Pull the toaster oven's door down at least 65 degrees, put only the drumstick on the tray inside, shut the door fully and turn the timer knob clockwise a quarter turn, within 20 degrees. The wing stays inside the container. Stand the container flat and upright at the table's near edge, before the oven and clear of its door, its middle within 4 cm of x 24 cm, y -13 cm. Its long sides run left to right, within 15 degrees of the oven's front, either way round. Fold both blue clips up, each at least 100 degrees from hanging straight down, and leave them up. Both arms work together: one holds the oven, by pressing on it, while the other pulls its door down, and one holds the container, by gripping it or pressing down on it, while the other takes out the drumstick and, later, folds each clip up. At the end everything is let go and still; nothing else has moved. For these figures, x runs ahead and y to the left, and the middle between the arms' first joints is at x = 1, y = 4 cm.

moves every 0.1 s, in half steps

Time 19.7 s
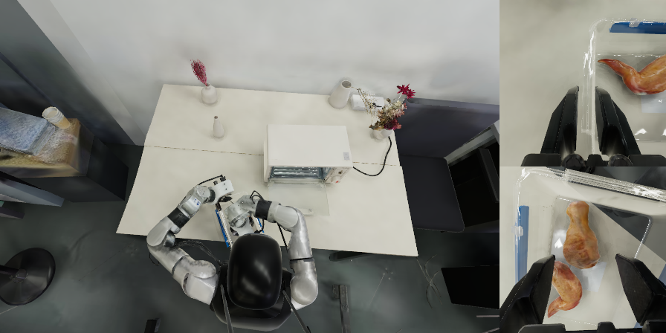C565 R499732292519598489415510448052e531676289 L485732324560577521535499406011e434692277

R512562503 L500500500500500500490
R509538504
R505518504
R502504505
hold
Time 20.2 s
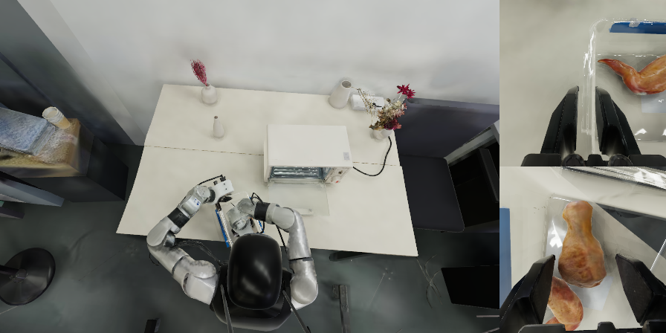C565 R500740292519598490416511448052e530678289 L485732324560577521535499406011e434692277

hold
hold
hold
hold
hold
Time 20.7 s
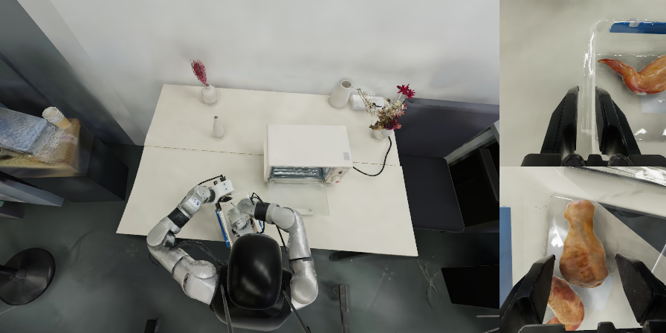C565 R500740292519598491416512448052e530678289 L485732324560577521535499406011e434692277

R501500498498500499463
R501500498498500499463
R500500500500500500476
R500500500500500500477
R500500500500500500477
R500500500500500500477
R500458500
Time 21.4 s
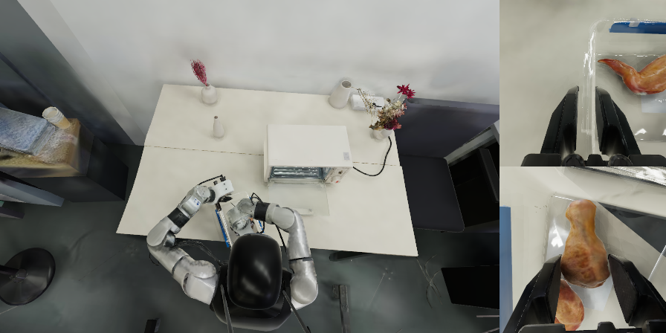C565 R500740293520598491416513447039e530677289 L485732324560577521535499406011e434692277

R500416500
R495396496
R493404491
R494442489e498450490
R495472491e496468494
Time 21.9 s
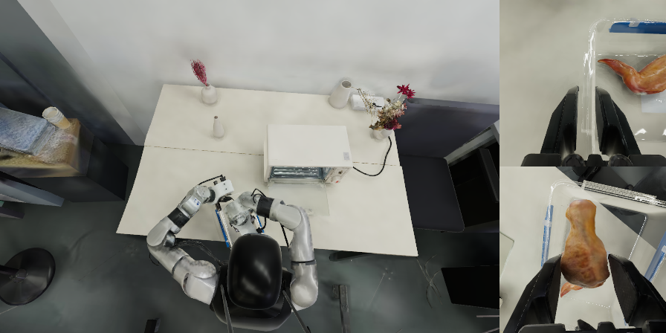C565 R500723293521598492416514447039e531666288 L485732324560577521535499406011e434692277

R500494496
R500498496
hold
R496496498
hold
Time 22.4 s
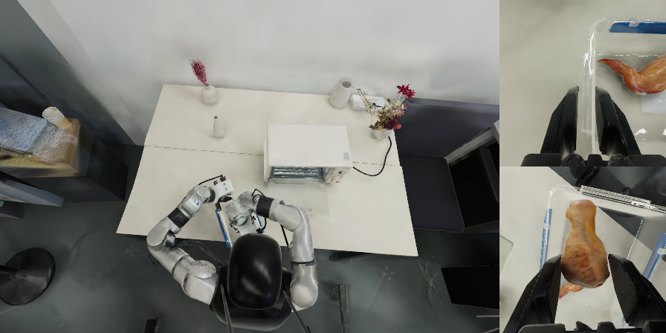C565 R500723292520597491416512447039e532665288 L485732324560577521535499406011e434692277

hold
hold
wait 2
R515498504495528507490
R531496509488554512490
R548496510481582520490
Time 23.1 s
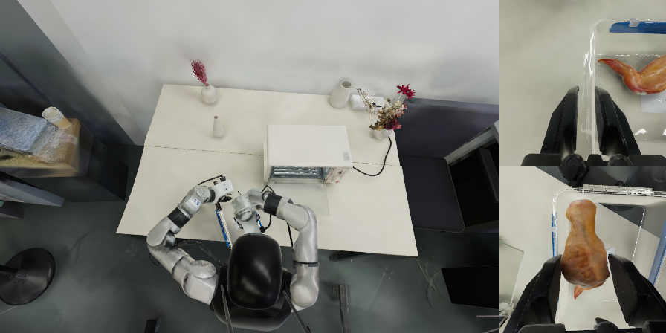C565 R504721295512598484406506466039e538664287 L485732324560577521535499406011e434692277

R550498504475594524490
R554496506474600526490
R551496507474602526490
R552496516477602529490
R548496520479600534490
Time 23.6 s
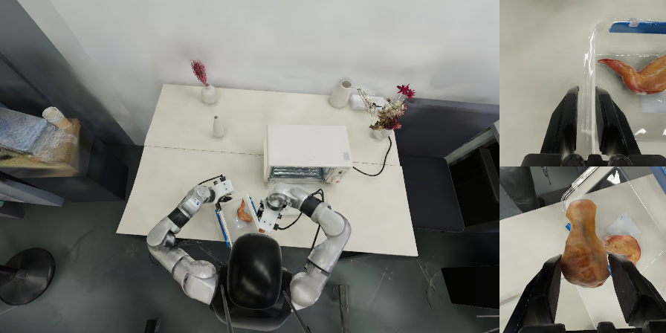C565 R516719298477594473408488537039e559663282 L485732324560577521535499406011e434692277

R549496534485600539490
R544496540491598542490
R544496549494596543490
R543496551498596545490
R547494557500598546490
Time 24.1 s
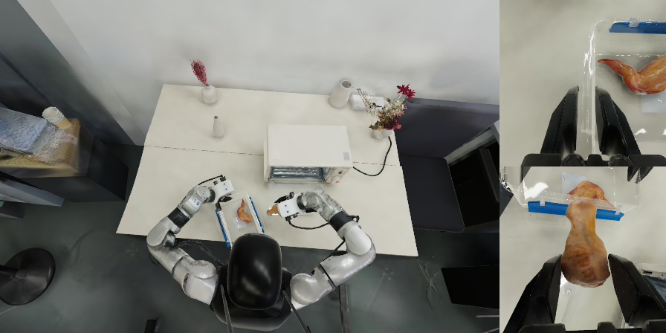C565 R529718309438578503468470590039e574666269 L485732324560577521535499406011e434692277

R545494556499598548490e533522449
R547496557501598548490e526524455
R546492561504598547490
R542492564509598545490
R543506558508600547490
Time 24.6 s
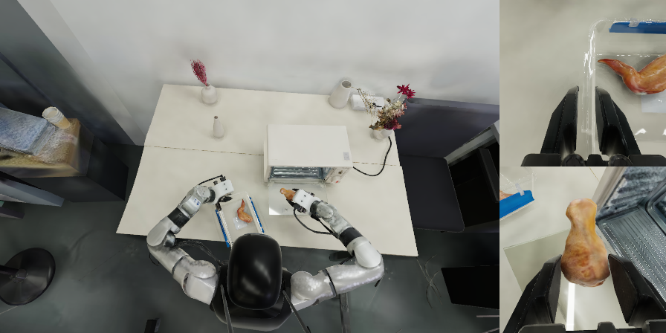C565 R542719323442553562558473577038e580671260 L485732324560577521535499406011e434692277

R546516555510600548490
R544518554513600547490
R543518558513596545490
R544514565514592543490
R534506584515562530490
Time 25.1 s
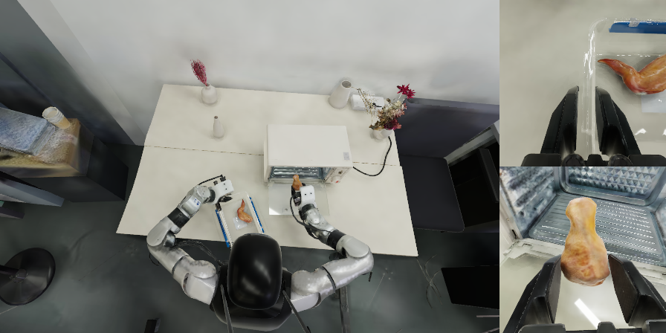C565 R550725335485535592598496518038e578681265 L485732324560577521535499406011e434692277

R528502601515536515490e463560545
R518500599513516506490e461552540
R516498590510508502490
R511502566506502501490
R508508547
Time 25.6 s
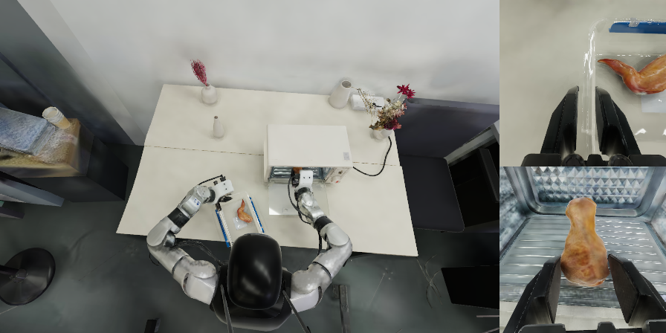C565 R552728352494529596600501506038e569691274 L485732324560577521535499406011e434692277

R504502526
R499498513
R496496505
R492496503
R490496502
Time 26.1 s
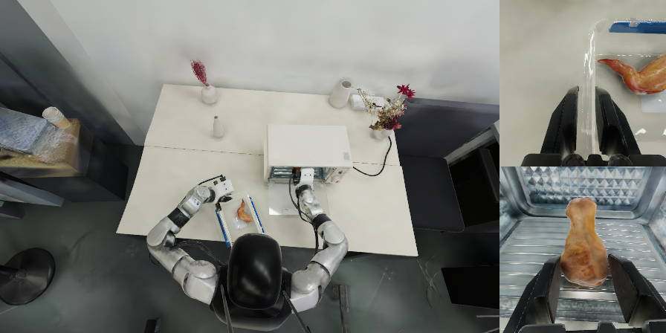C565 R554729356495528596600500505038e567692275 L485732324560577521535499406011e434692277

R490494502
R493496501
R493496501
hold
hold
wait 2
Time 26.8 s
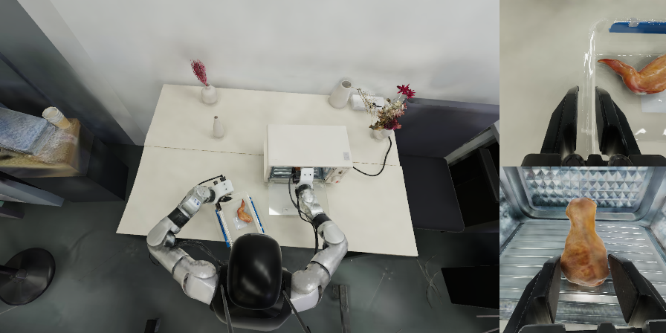C565 R554728356495528596600501506038e567692275 L485732324560577521535499406011e434692277

R499500497501500498525
R500500496501500498525
R500496459501500498519
R508492421
R501492376499494491500
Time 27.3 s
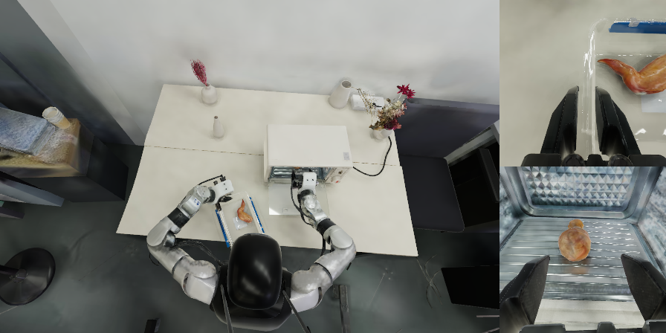C565 R556726348497527596600498504062e573689270 L485732324560577521535499406011e434692277

R493494353500488485500
R504492358503474453500e552454409
R514492371506462424500e537448414
R525492387507454403500
R526490394509452397500
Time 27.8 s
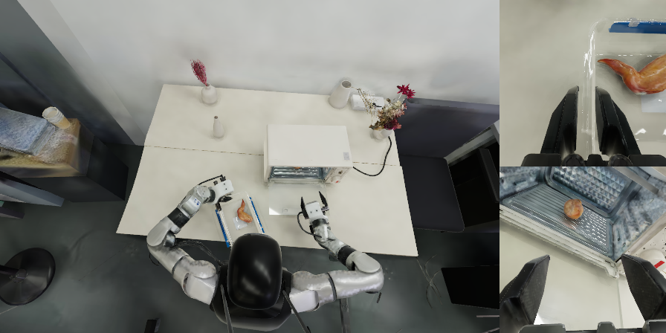C565 R563721321490525596585452522062e583677252 L485732324560577521535499406011e434692277

R534508390506454396500
R538514390504456395500
R542536413505460398500
R547556431507464397500
R541564455508472416500
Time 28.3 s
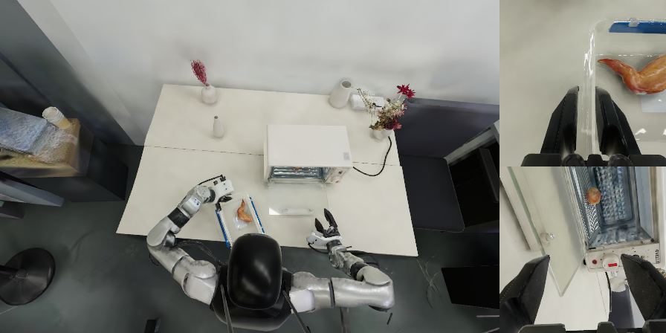C565 R570724305481528594526409532062e583669244 L485732324560577521535499406011e434692277

R540556467508480431500
R529538478501490461500
R521524481498498480500
R512516481494502493500
R510516482493504497500
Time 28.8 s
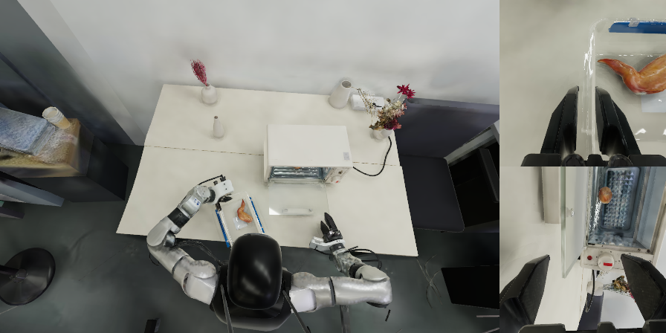C565 R574729303480527594495404527062e583672245 L485732324560577521535499406011e434692277

R508516482492502499500
R508516482492502499500
R506512487494502499500
R506506492
R504502495
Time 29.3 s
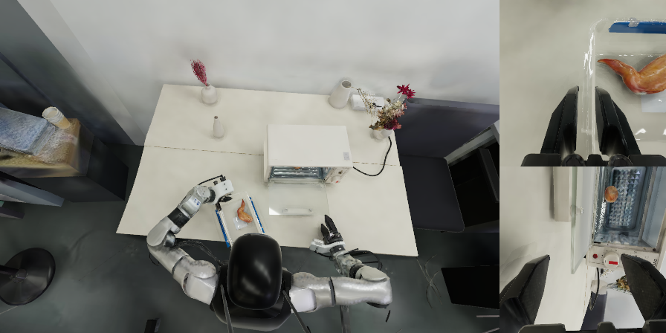C565 R575730301481530593495405530062e583672245 L485732324560577521535499406011e434692277

R503502497
hold
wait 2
R501500529
R500500556
R502482572506500501500
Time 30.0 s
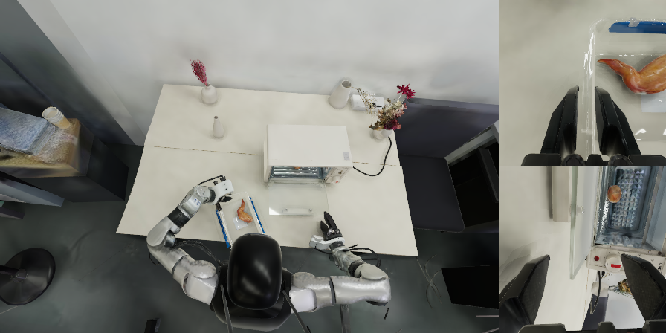C565 R575731306480531593494405531062e583673246 L485732324560577521535499406011e434692277

R503464569512502503500
R503432549516502503500
R500410535519502506500
R499392539524500506500
R495394548524500506500
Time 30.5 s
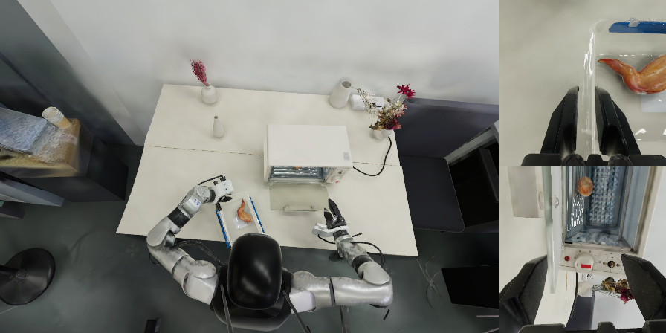C565 R576719313481524595495403524062e583670245 L485732324560577521535499406011e434692277

R494404560524498506500
R494408569523498508500
R497424573519500506500
R500434572519500506500
R499448569517500505500
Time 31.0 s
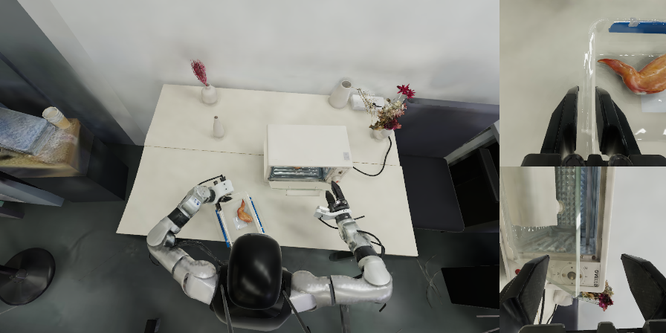C565 R576704327480512597498401512063e582669248 L485732324560577521535499406011e434692277

R503454564516502503500
R504460563516502503500
R503464560516502503500
R504468541512502503500
R503470523510502502500
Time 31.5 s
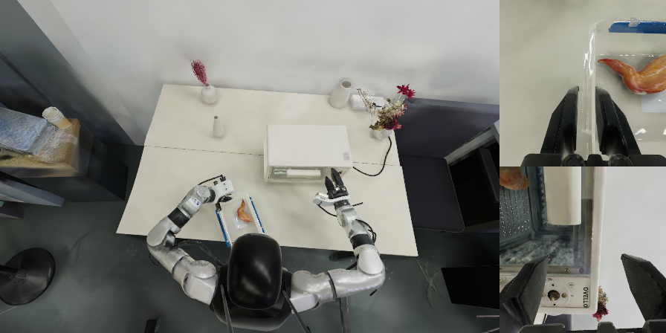C565 R576701337480507598498400507063e582674255 L485732324560577521535499406011e434692277

R500474511507500503500
R496474509507500503500
R494476508507500503500
R494476508507500503500
R497482507506500502500
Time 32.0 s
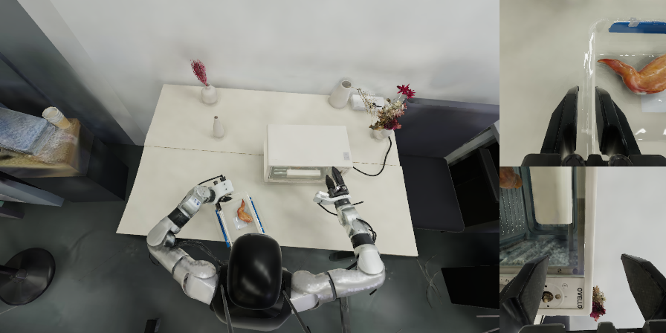C565 R576700338480505598499400505063e582674255 L485732324560577521535499406011e434692277

R498488506
R499494502
hold
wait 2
R514524473502518501500
R527546446502536501500
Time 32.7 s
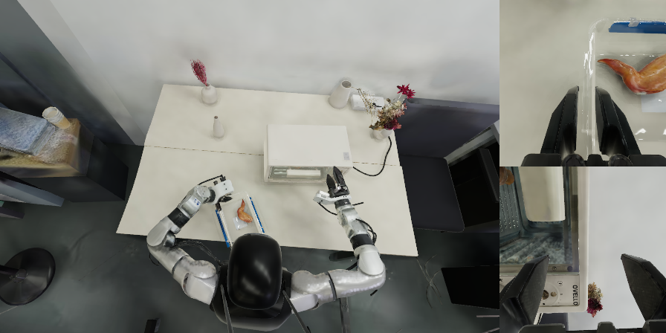C565 R578699336486502599500400502063e582674255 L485732324560577521535499406011e434692277

R541584439500552500500
R546606448501560498500
R550610465500560496500
R546604474498554495500
R540568493498536495500
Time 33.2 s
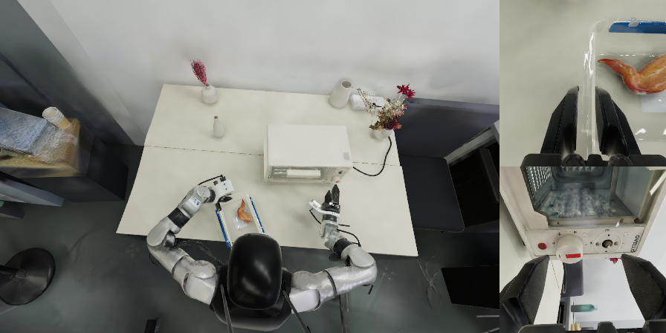C565 R584721329524502597503400501063e581683258 L485732324560577521535499406011e434692277

R534540508498522495500
R530510522501510494500
R518508529
R516500533
R514500534
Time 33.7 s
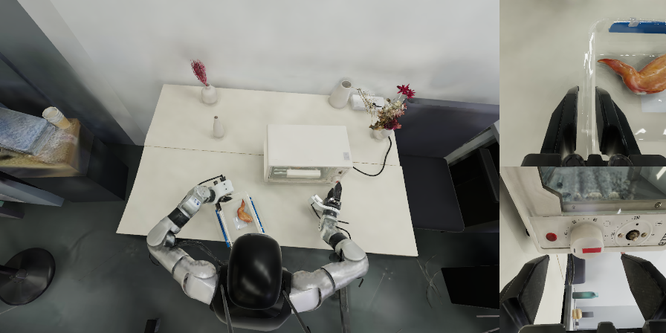C565 R590724334533502594503400502063e578688262 L485732324560577521535499406011e434692277

R512498533
R510498533
R507498520
R505498509
hold
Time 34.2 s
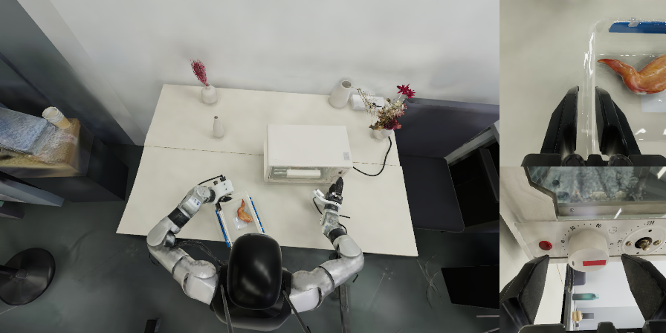C565 R592724338533502594503400501063e576690265 L485732324560577521535499406011e434692277

hold
R495500502
R495500502
hold
hold
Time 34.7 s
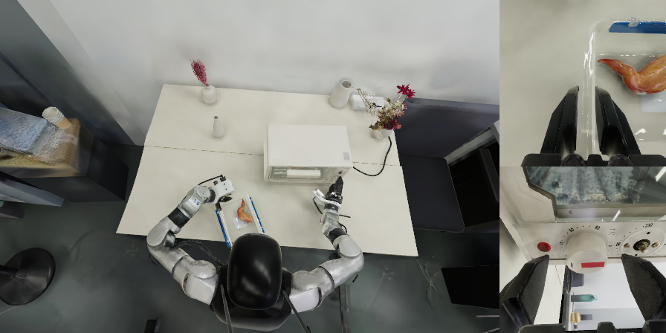C565 R592724339532502595501400501063e576690265 L485732324560577521535499406011e434692277

hold
hold
R500500500500500500460
R500500500500500500460
R500500500500500500472
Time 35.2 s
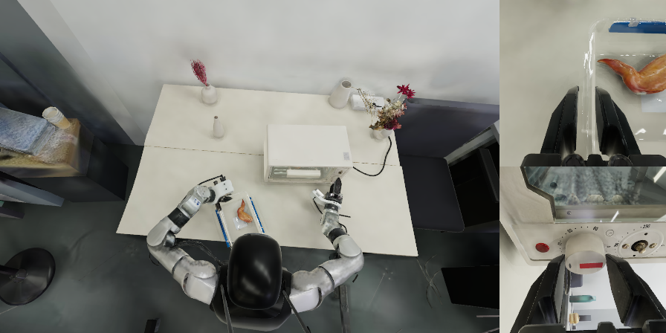C565 R591724339532501595501400501033e576690265 L485732324560577521535499406011e434692277

R500504500497500501488
R500504500497500501488
R501504498497500501488
R500502500498500525490
R500504500499500552490
R498504499501502583490
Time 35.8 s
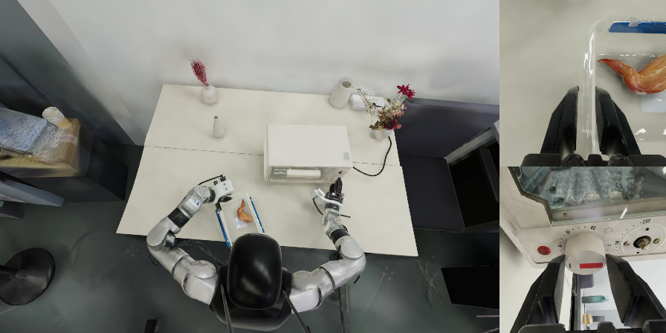C565 R591724339530507595518402502033e577689263 L485732324560577521535499406011e434692277

R497502501501502598490
R497502501503502606490
R497502501502502607490
R497500501504502608490
R499498502504504608490
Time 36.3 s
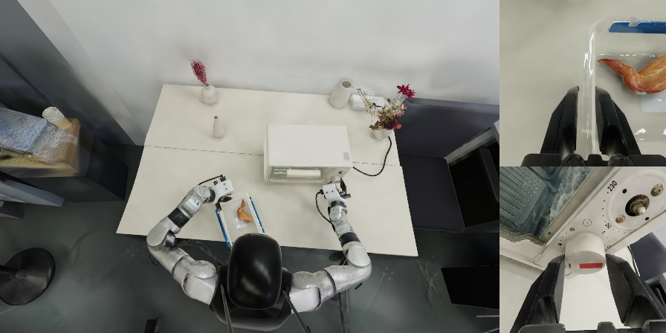C565 R591725339518527595581442501033e580688259 L485732324560577521535499406011e434692277

R502496501503504604490
R502498501502504601490e501518487
R503498499502504581490e499520491
R506494501502504566490
R506496501499504537490
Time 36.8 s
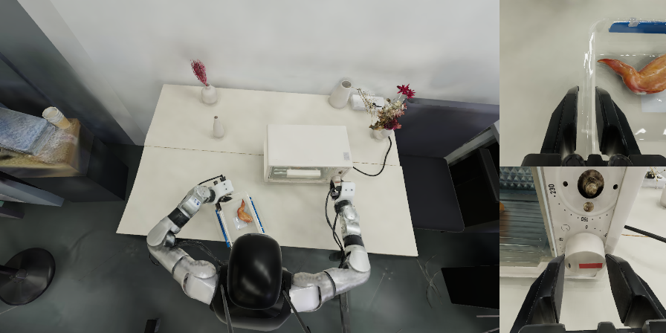C565 R590726339499533595600499501033e580690257 L485732324560577521535499406011e434692277

R507496499501504518490
R507498499501506507490
R506498501500506504490
R507498499
R507498499
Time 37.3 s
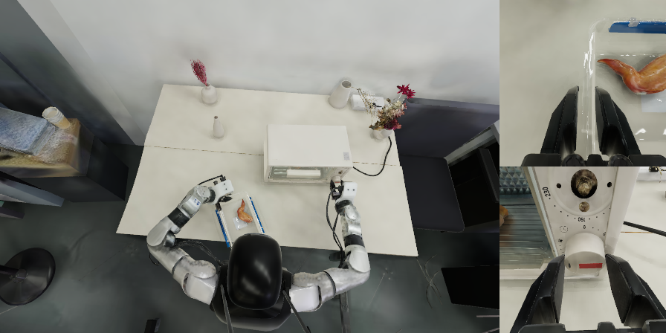C565 R590726339498533594600504501033e580690257 L485732324560577521535499406011e434692277

R507498499
R509498499
R507498499
R504498500
R504498500
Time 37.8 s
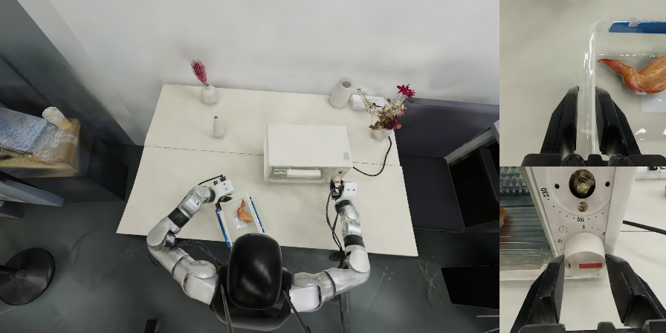C565 R590726339499533594600505500033e580690257 L485732324560577521535499406011e434692277

R504498500
R504498500
R504498500
R504498500
R504498500
R504498500
R504498500
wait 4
R503498499501500498540
R502498496501500498540
R487490468503494497536 L517498496500508500490
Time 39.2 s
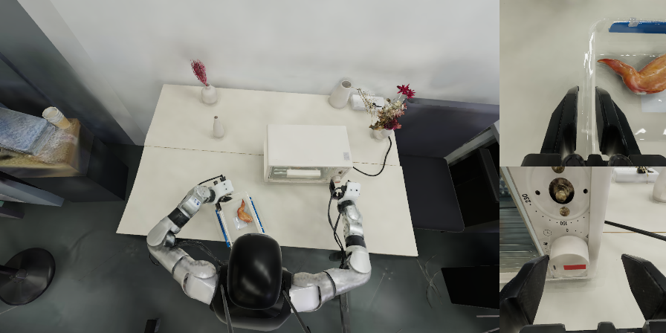C565 R593725337503533594600502496069e580689255 L485732324560577521535499406011e435692278

R471488442503486499517 L535500493500514500490
R425486431516462483506 L547500492500520500490
R388480437529440467500 L550504489497522501490
R358492441538420453500 L547502492499520502490
R353498441539414445500 L550502491499520502490
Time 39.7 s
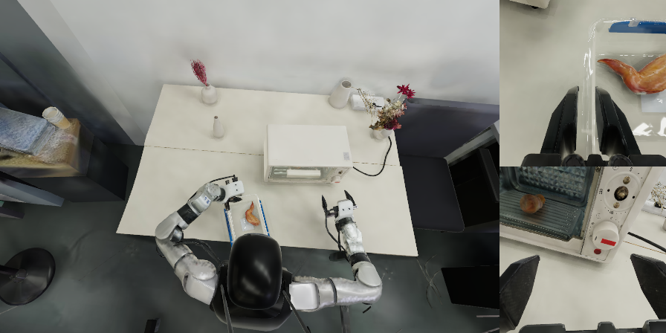C565 R584722324487523597597481517080e583685246 L495732323563576514522499402011e439693282

R352508439538412442500 L548504490499522502490
R358516430537416440500 L550502489499522502490
R370520427538420442500 L543502492499520502490
R382524425538426447500 L543500492500518500490
R397524430540432452500 L524502495500512500490
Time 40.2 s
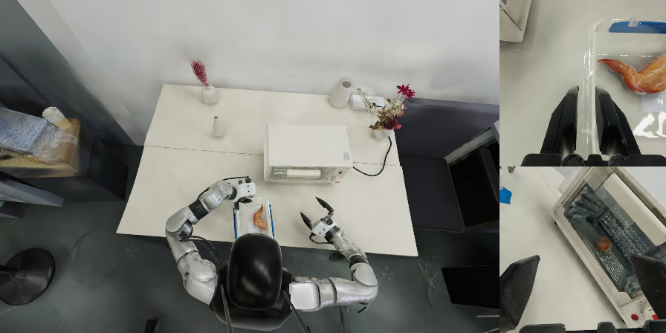C565 R557722312439510579551429549080e582690245 L506732321564577503507499400011e446694287

R407520434543436455500 L510500498
R415522433545440456500e491534490
R424522433549444458500e492532483
R426520434553444457500
R427516436556442455500
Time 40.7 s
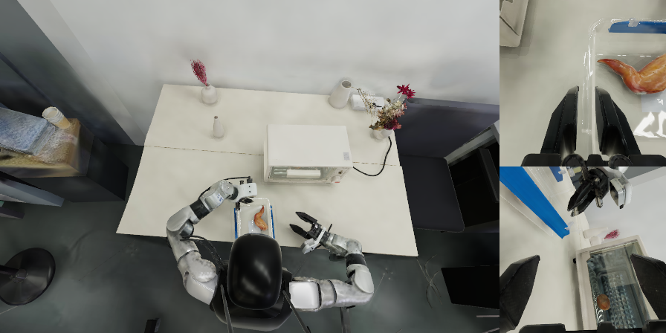C565 R543723301417508555511406531080e581694244 L507732320564577503505499400011e447694288

R436520442547450461500
R447516451539458471500
R465512470522476485500
R477510482508488492500
R485508489
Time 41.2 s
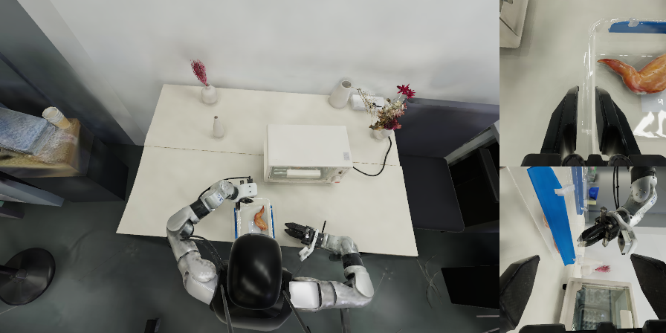C565 R535725293408515537487401505080e581695242 L507732321564577502505499400011e447694288

R487508490
R487508490
R487508490
R491506492
R494504493
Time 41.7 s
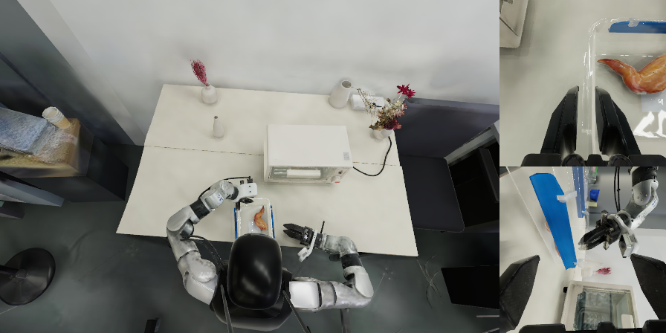C565 R534725293408515536486401506080e581696242 L507732321564577502505499400011e447694288

R495504496
R497502497
hold
hold
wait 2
R480502500500498500500
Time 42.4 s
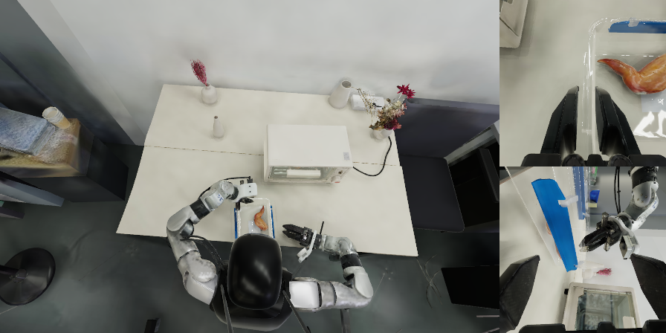C565 R534726292408515535487401506080e581696242 L507732320564577502505499400011e447694288

R462506501500496500500
R451504503
R451498503
R462492501
R471484501
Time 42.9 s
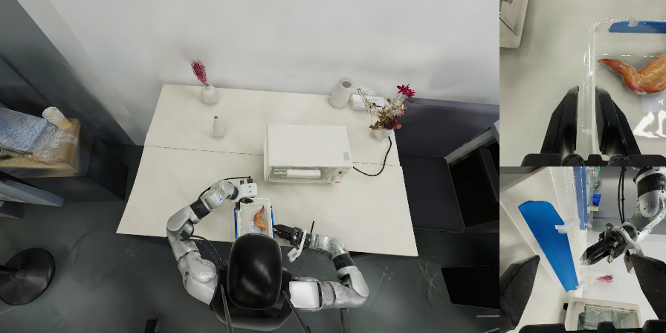C565 R525727292407516534485401506080e580699242 L507732320564577502505499400011e447694288

R491478501
R504470502
R516466503
R515458504502498505500
R509450504503498508500
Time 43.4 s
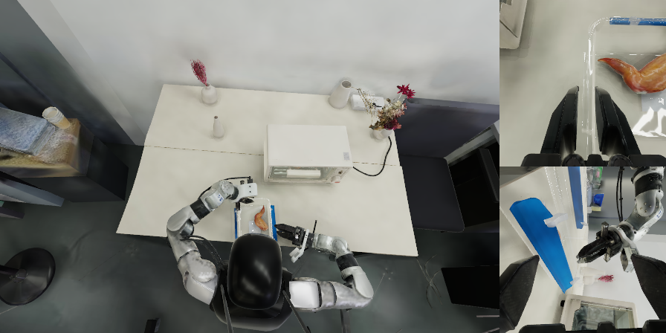C565 R527723292408519533482402507081e581696242 L507732320564577502504499400011e447694288

R502446505502500510500
R498454506502500510500
R493470501502500510500
R499490502
R501492503
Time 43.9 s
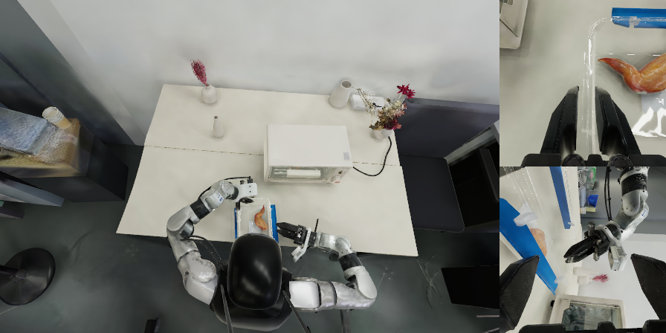C565 R527718292407515533486401506081e582693241 L507732320564577502504499400012e447694288

R500492504
R500492504
R501494503
R501496503
hold
